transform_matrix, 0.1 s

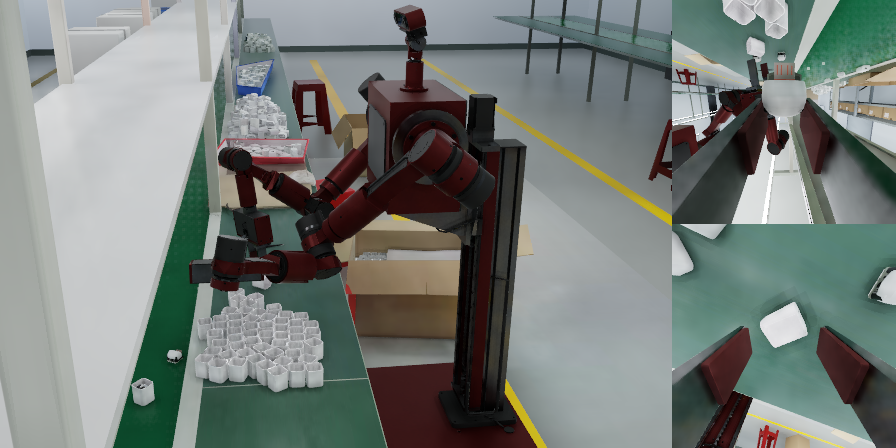R 428 -72 67, -13 10 -99, 36 -92 -14, 54. L 504 169 174, 0 -97 -26, 100 0 1, 26. Base. Camera 455 1819 868, -12 -93 -34, -99 12 0
right matrix: 0.924 0.360 -0.129 0.428 0.373 -0.922 0.104 -0.072 -0.081 -0.144 -0.986 0.067; gripper: 0.054
left matrix: 0.009 1.000 -0.002 0.504 0.256 -0.004 -0.967 0.169 -0.967 0.008 -0.256 0.174; gripper: 0.026
base: 0.000 0.000 0.000

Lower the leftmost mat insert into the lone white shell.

right matrix: 0.780 0.623 -0.062 0.425 0.625 -0.779 0.043 -0.069 -0.022 -0.072 -0.997 0.069; gripper: 0.053
left matrix: 0.010 1.000 -0.001 0.505 0.256 -0.004 -0.967 0.169 -0.967 0.009 -0.256 0.174; gripper: 0.000
